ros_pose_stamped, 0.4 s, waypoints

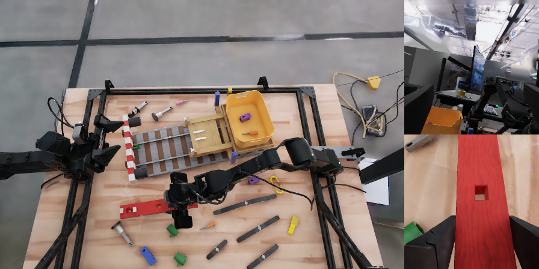R -133 121 55, -9 69 -72, 99 12 -1, 44. L 24 240 301, 12 -89 44, -98 -4 18, 80. Camera -315 -10 1017, 43 1 -90, -1 -100 -1
right_pose: {position: {x: -0.1327, y: 0.1207, z: 0.0546}, orientation: {x: -0.614, y: -0.694, z: -0.246, w: 0.284}}
right_gripper: {position: 0.0440}
left_pose: {position: {x: 0.0245, y: 0.2400, z: 0.3007}, orientation: {x: 0.432, y: -0.308, z: 0.577, w: 0.621}}
left_gripper: {position: 0.0798}

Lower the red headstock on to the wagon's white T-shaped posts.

right_pose: {position: {x: -0.1312, y: 0.0971, z: 0.0672}, orientation: {x: -0.695, y: -0.624, z: -0.068, w: 0.349}}
right_gripper: {position: 0.0000}
left_pose: {position: {x: 0.0245, y: 0.2400, z: 0.3006}, orientation: {x: 0.432, y: -0.308, z: 0.577, w: 0.621}}
